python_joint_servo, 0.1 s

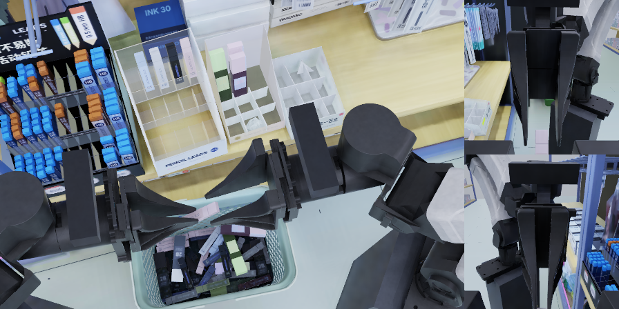R joints -9 61 17 39 -46 -4, 121 -11 164, -4 100 -6, 100 4 0, 31. L joints 2 55 14 32 42 5, 120 27 150, 3 -99 -11, -100 -3 2, 10. Camera -51 0 775, 36 -6 -93, -17 -98 0
right.servo_j([-0.162, 1.067, 0.300, 0.674, -0.802, -0.062])
right.gripper.move(0.031)
left.servo_j([0.037, 0.957, 0.252, 0.555, 0.729, 0.083])
left.gripper.move(0.010)

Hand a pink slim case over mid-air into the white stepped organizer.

right.gripper.move(0.030)
left.servo_j([0.036, 0.957, 0.249, 0.552, 0.729, 0.080])
left.gripper.move(0.004)
